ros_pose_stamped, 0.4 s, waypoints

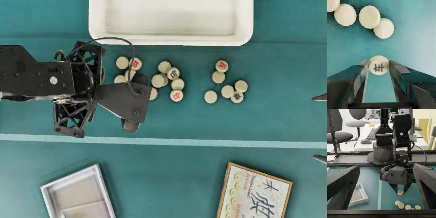R 1 -183 331, 0 100 7, 100 0 -1, 61. L 61 144 38, 1 -2 -100, -97 22 -1, 21. Camera -10 2 863, 5 1 -100, 2 -100 -1
right_pose: {position: {x: 0.0005, y: -0.1830, z: 0.3312}, orientation: {x: -0.485, y: -0.482, z: -0.514, w: 0.518}}
right_gripper: {position: 0.0608}
left_pose: {position: {x: 0.0613, y: 0.1441, z: 0.0378}, orientation: {x: 0.623, y: -0.782, z: 0.010, w: 0.002}}
left_gripper: {position: 0.0215}

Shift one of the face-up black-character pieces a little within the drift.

right_pose: {position: {x: 0.0005, y: -0.1829, z: 0.3314}, orientation: {x: -0.485, y: -0.481, z: -0.514, w: 0.518}}
left_pose: {position: {x: 0.0597, y: 0.1505, z: 0.0240}, orientation: {x: 0.625, y: -0.781, z: 0.006, w: 0.001}}
left_gripper: {position: 0.0105}
